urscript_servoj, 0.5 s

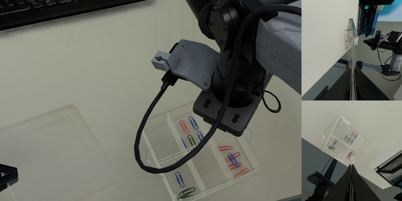R joints 25 97 81 -72 2 -35, 289 -103 139, 6 0 -100, 86 -50 5, 3. L joints 36 98 44 -82 64 44, 204 193 121, 28 -91 -31, 17 -27 95, 8. Camera 2 -7 707, 48 1 -88, 2 -100 -1
servoj([0.4325, 1.6859, 1.4197, -1.2493, 0.0315, -0.6150]) # right
rq_move(248) # right
servoj([0.6349, 1.7061, 0.7627, -1.4299, 1.1119, 0.7706]) # left
rq_move(235) # left

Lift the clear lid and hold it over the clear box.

servoj([0.4727, 1.6883, 1.4345, -1.2932, 0.0146, -0.1500]) # right
servoj([0.6502, 1.7281, 0.7588, -1.4390, 1.0991, 0.8198]) # left
rq_move(255) # left
